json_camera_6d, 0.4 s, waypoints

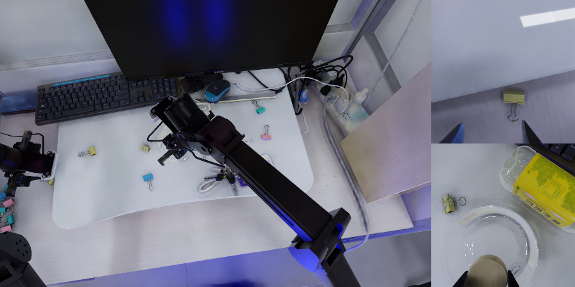R -96 -16 713, -41 -3 91, 70 -66 29, 29. L -489 73 772, 14 32 94, -6 95 -31, 45. Camera 814, 0 -40 -92
{"right": {"position": [-0.096, -0.016, 0.713], "rotation": [-0.592, -0.754, -0.285, 0.696, -0.656, 0.291], "gripper": 0.029}, "left": {"position": [-0.489, 0.073, 0.772], "rotation": [0.989, 0.015, -0.148, -0.061, 0.947, -0.314], "gripper": 0.045}}

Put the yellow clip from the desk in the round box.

{"right": {"position": [-0.096, -0.016, 0.713], "rotation": [-0.592, -0.754, -0.285, 0.696, -0.656, 0.292], "gripper": 0.022}, "left": {"position": [-0.497, 0.081, 0.775], "rotation": [0.987, 0.075, -0.139, -0.118, 0.936, -0.331], "gripper": 0.046}}
